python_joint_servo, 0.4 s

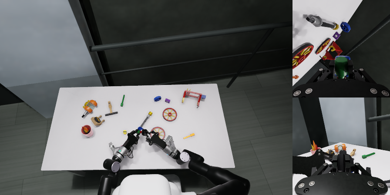R joints 20 47 -70 -100 46 -34 0, 383 -23 151, 61 78 11, 79 -60 -16, 12. L joints 21 9 7 -114 -131 13 28, 407 36 105, 78 -57 -24, 52 41 75, 20. Camera 50 -2 1277, 46 -3 -89, -6 -100 0
right.servo_j([0.350, 0.824, -1.218, -1.738, 0.795, -0.592, 0.004])
right.gripper.move(0.012)
left.servo_j([0.373, 0.155, 0.127, -1.988, -2.287, 0.222, 0.486])
left.gripper.move(0.020)

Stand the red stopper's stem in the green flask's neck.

right.servo_j([0.350, 0.824, -1.218, -1.735, 0.796, -0.594, 0.010])
right.gripper.move(0.000)
left.servo_j([0.384, 0.159, 0.122, -1.995, -2.292, 0.226, 0.486])
left.gripper.move(0.004)
